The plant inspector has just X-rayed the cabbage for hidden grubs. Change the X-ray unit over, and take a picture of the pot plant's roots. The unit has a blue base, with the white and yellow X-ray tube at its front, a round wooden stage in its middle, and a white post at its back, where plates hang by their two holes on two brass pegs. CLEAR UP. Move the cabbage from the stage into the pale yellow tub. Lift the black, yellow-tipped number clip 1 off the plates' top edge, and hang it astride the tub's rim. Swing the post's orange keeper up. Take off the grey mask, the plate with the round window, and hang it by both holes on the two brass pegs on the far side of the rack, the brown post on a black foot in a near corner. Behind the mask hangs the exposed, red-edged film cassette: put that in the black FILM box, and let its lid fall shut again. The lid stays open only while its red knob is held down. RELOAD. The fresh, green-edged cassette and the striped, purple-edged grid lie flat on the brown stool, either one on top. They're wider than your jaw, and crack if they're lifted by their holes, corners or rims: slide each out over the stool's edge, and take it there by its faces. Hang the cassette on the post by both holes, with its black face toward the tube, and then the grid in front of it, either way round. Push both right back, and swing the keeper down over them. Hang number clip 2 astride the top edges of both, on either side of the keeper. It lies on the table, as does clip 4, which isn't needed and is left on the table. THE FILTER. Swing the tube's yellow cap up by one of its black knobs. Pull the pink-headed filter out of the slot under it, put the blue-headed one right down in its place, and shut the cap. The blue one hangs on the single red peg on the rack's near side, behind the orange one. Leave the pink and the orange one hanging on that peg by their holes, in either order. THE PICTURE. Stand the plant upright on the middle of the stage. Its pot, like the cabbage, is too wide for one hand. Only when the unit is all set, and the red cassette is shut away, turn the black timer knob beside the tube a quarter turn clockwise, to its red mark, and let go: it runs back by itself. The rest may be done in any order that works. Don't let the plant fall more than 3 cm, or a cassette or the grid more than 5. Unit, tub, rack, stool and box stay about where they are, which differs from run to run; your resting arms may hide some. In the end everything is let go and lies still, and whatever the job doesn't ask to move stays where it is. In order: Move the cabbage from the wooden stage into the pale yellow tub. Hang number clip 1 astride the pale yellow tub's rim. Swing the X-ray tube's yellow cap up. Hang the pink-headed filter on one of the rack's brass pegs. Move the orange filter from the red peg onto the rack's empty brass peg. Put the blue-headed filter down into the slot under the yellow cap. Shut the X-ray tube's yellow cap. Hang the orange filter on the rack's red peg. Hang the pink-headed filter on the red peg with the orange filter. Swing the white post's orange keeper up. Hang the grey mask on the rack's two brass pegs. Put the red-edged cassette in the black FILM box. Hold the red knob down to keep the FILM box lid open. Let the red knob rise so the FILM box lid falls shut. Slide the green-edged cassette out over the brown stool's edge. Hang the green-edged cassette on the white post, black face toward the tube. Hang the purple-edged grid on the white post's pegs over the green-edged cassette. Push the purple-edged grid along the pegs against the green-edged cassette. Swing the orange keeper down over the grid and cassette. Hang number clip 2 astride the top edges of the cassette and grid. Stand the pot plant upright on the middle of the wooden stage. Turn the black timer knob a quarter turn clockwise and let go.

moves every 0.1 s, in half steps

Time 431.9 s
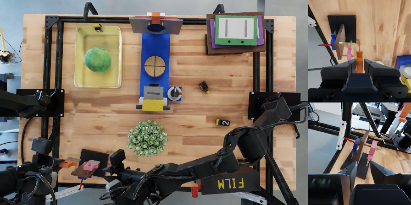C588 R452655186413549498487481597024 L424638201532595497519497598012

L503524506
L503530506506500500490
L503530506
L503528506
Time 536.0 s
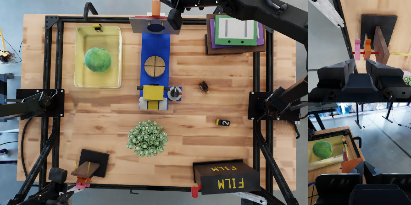C588 R503633332420553529535501594000 L425654173529595492517502598019

R514488495 L513490502
R507494493501500499500 L515490505501498499500
R506496489 L520488506502498496500
R507496487503502497500 L525484509502496496500
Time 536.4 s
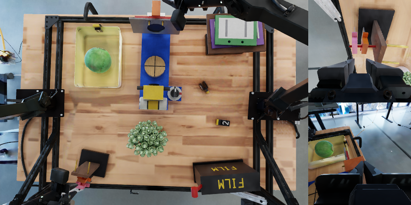C588 R505632330421553529535500594000 L429652174531595494516501599019

R507494487504500499500 L525484509
R506494489504500499500 L525484509503496497500
R507496487 L525484509
R507494487503500497500 L522484509503496497500
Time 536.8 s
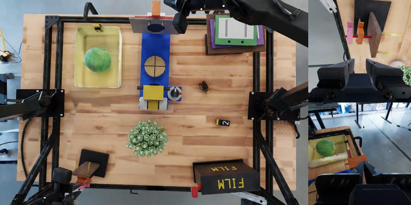C588 R506631328421554530534498594000 L434649176533594497513499599019

R507496490 L521486508
R503500489506500497500 L520488509501498499500
R500506483506502497500 L522488512501498499500
R499508479507500496500 L524486513501496499500
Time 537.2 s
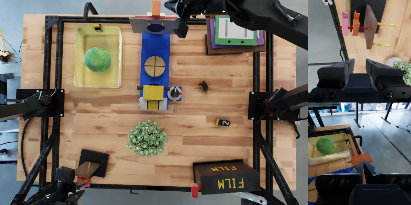C588 R507631325422554532534493594000 L438646178534594498511498599019

R501506480506500497500 L524484513
R501506480506500497500 L524484513500496497500
R501508480507500496500 L524486513
R499508479507500496500 L522486512501496499500
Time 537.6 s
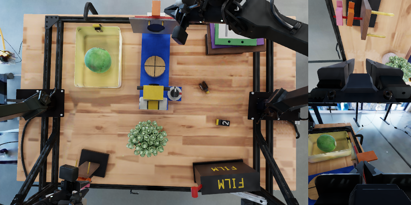C588 R507632321424554534534489593000 L443643181535594499509497600019

R500508483506500497500 L520488512
R500504489504500499500 L519486515501498499500
R500502489504500499500 L521488516501498499500
R502502490 L521486516500496497500
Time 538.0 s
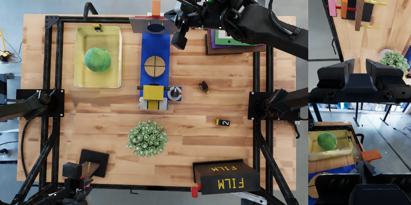C588 R506633318424554536534485593000 L447641184536593501507496600019

R502504490504500499500 L522486518
R502504490 L519486517
R502502490504500499500 L522486518501498499500
R502502490 L521486516500496500500
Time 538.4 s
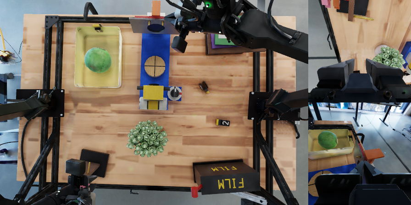C588 R507634316424554537533483593000 L451638188537593502505496600019

R502504490504500499500 L518486516
R502504496 L518488516499496499500
L518488519
L518488519501496499500
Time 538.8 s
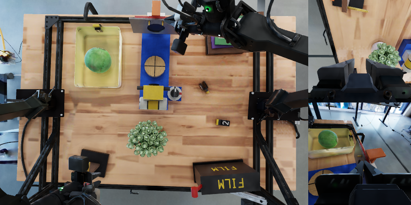C588 R507634315425554538533481593000 L455636191537593503502496600019

L519484520
L518486522
L518488522500498500500
L519486520499496499500
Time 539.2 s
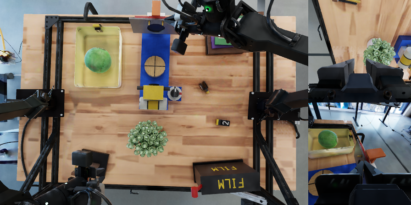C588 R507634315425554538533481593000 L458633195537593504500496600019

L517488517
L515488519501496499500
L515488522
L515486522
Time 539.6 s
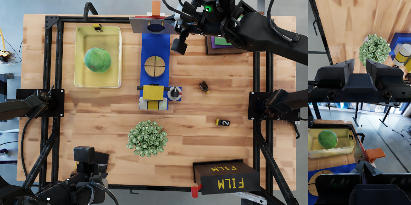C588 R507634315425554538533481593000 L461631199538592505498496600019

L516488523499498499500
L516488523
L516488523500496500500
L515486522
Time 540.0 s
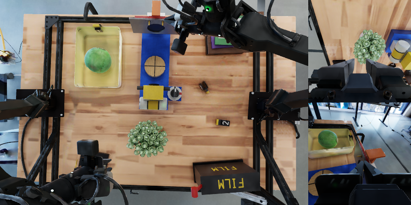C588 R507634315425554538533481593000 L465628204538592505496496600019

L512488519499498499500
L512490522499498499500
L512490524501496499500
L512488524
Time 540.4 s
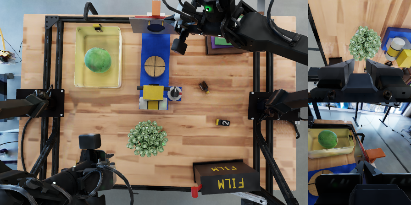C588 R507634315425554538533481593000 L467626208539592506494496600019

L513488526
L513490526499498499500
L512490524
L512490524500496500500
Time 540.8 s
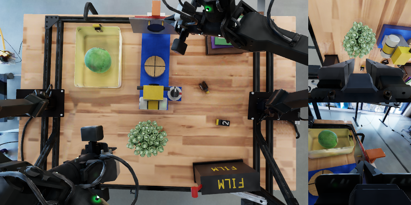C588 R507634315425554538533481593000 L470624213539592506492497600019

L512490522
L511490523
L509490524499498499500
L509490524
